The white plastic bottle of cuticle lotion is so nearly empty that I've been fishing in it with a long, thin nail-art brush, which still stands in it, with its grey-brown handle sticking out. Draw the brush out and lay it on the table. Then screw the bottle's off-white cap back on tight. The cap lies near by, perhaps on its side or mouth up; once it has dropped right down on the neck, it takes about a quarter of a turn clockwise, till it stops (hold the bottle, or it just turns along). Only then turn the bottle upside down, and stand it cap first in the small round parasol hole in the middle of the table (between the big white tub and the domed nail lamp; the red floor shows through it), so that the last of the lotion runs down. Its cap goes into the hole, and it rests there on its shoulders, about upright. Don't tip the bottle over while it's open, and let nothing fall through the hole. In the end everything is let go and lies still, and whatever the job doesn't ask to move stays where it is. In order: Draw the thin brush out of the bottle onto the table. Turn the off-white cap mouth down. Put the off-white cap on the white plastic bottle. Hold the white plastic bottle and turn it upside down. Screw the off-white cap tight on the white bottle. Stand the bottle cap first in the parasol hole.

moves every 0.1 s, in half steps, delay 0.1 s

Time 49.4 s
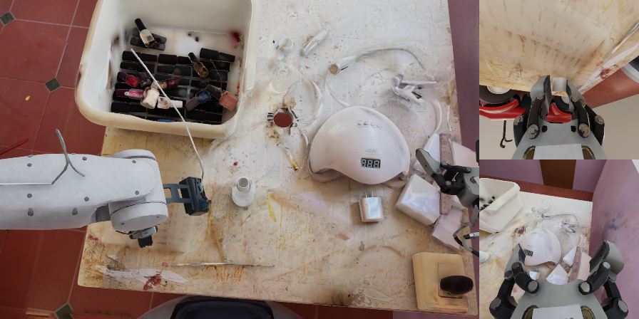C572 R590667313481529594598501519126e590684185 L455710283482598495527500404027e398612271

L502514498496500513490e551478528
L495508507500500510490
L499504504499500506524
L500500502498500502524
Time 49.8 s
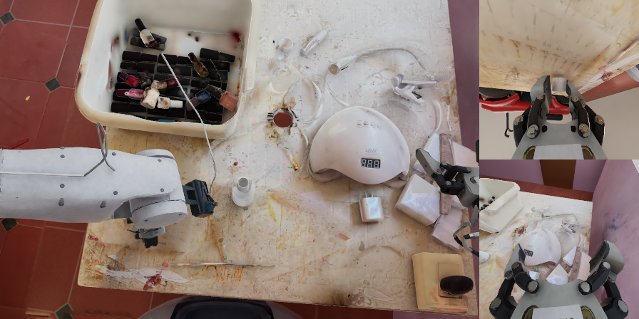C572 R590667313481529594598501519126e590684185 L455712282474596493528500404028e406610275

L500500500500500500520
L500500500500500500505
hold
hold
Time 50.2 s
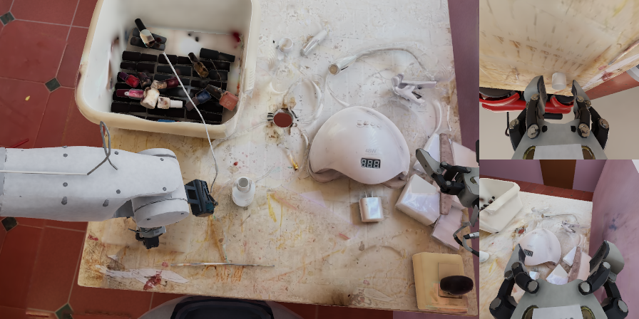C572 R590667313481529594598501519126e590684185 L455712282473596493527500404049e406610275

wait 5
L500500500503500491500
L500498500506500485500
L498500498508498474500
L498502498508500466500e430490455
L493504495507500472500e442492459
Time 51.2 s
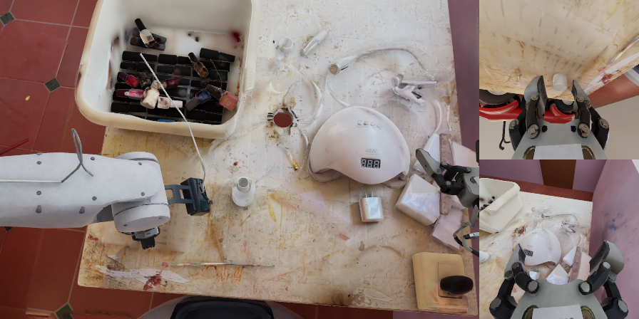C572 R590667313481529594598501519126e590684185 L456712283488599497528500404049e399609271

L495504497505500481500
L497504496502500489460
L498502498502498498460
L499500496500500500463
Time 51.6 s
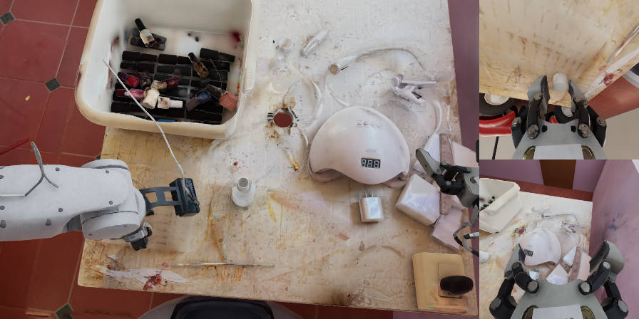C572 R590667313481529594598501519126e590684185 L455713283500600501528501404033e391608266

L500500498500500500473
L500500498500500500473
L500500500500500500473
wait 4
L502492502500496500490
L504482501500492500490
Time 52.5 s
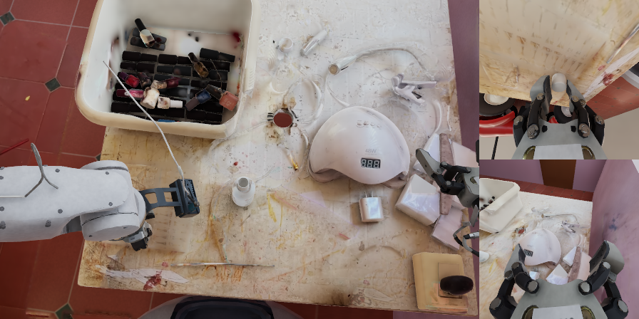C572 R590667313481529594598501519126e590684185 L455713282500600500528500404028e391608265

R489502496500498500493 L511460504500482500490
R476506492502496500493 L515442508500474500490
R453512484502490502488 L522432512502472498490
R435518476503486504492 L524430512504470497490
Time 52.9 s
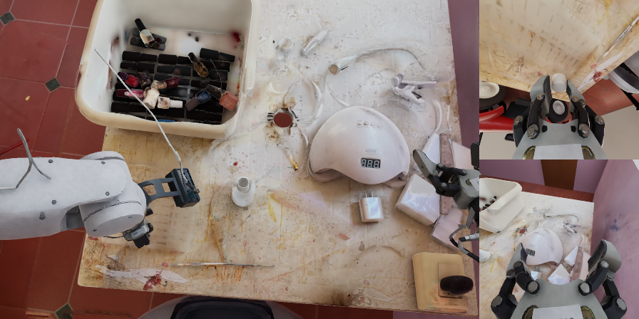C572 R587667312479528594598501521119e589684183 L457705283499600499543499410028e390606265

R448516480502490502495 L518448509504478499490
R448518480502490502492 L522460510502482500490
R437516478504486501493 L528464511500480500490
R429520476504484501500 L535462516502478498490
